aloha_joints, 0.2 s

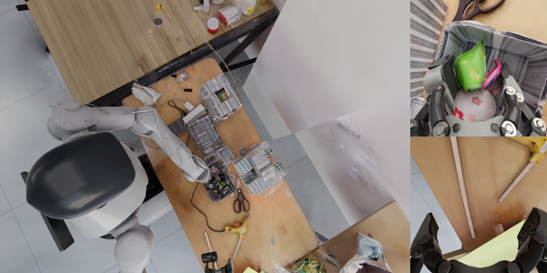R joints -175 -35 160 -102 -101 -57 -19, 160 -566 123, 21 18 -96, 95 -29 15, 121. L joints 33 -103 3 -57 47 6 -29, 360 -275 41, 31 -63 -71, -94 -29 -16, 59. Camera 335 -121 1347, 6 9 -99, 87 -50 0
[0.571, -1.801, 0.061, -0.991, 0.813, 0.098, -0.513, 0.49, -3.059, -0.604, 2.799, -1.784, -1.755, -1.000, -0.335, 1.00]

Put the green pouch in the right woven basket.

[0.570, -1.800, 0.061, -0.989, 0.814, 0.089, -0.511, 0.60, -3.059, -0.604, 2.799, -1.784, -1.755, -1.000, -0.335, 1.00]
